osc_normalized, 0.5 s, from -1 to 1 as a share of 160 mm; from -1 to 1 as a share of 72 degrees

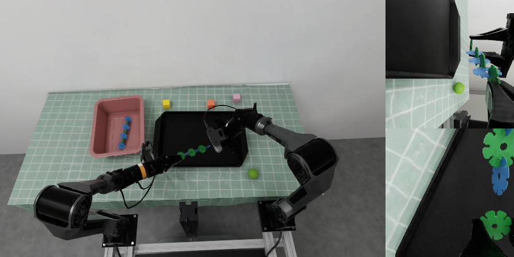R 284 -106 106, 8 31 -95, 92 35 19, 32. L 208 62 149, 39 -87 -30, -1 -33 94, 1. Camera -111 20 932, 49 -3 -87, -8 -100 -1

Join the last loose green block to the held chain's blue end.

[-0.026, 0.051, 0.018, 0.005, 0.013, 0.003, 0.49, 0.000, 0.000, 0.000, 0.000, 0.000, 0.000, 1.00]
